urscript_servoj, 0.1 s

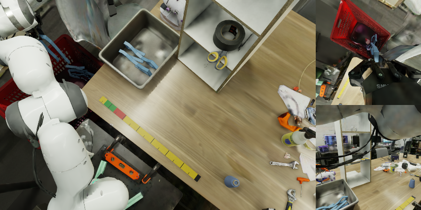R joints 54 47 15 -65 -12 111 129, 337 685 301, -2 1 -100, 86 50 -1, 19. Camera 224 -94 1320, 19 15 -97, 64 -77 1
servoj([0.9427, 0.8134, 0.2674, -1.1353, -0.2136, 1.9393, 2.2431])
rq_move(193)

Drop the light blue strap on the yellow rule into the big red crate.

servoj([0.9547, 0.8232, 0.2560, -1.1146, -0.2345, 1.9224, 2.2429])
rq_move(254)
